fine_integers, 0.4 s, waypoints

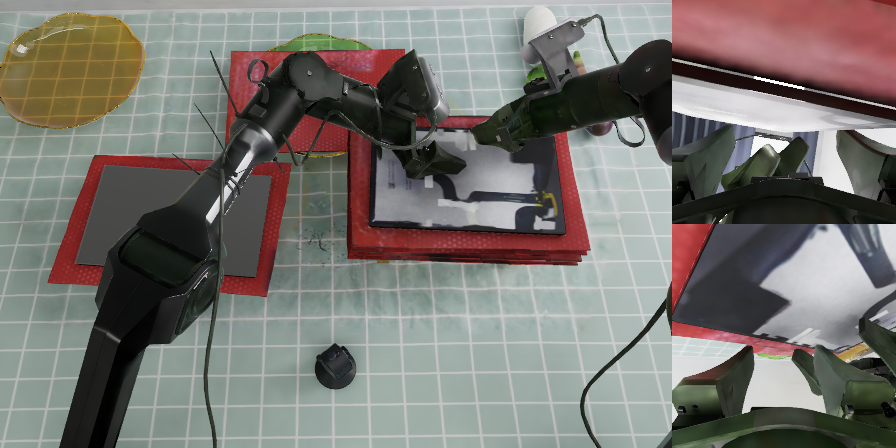R 459 -188 168, 33 55 -77, -65 73 24, 57. L 445 -126 154, 3 -85 -53, 98 13 -16, 91. Camera -8 1 813, 45 2 -89, 1 -100 -2
45906,-18812,16802,-8094,24173,5956,5681,44502,-12616,15427,14386,18063,-9698,9079

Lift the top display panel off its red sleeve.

45911,-18833,16757,-8109,24173,5993,5610,44054,-13084,16390,14531,17691,-9909,9060
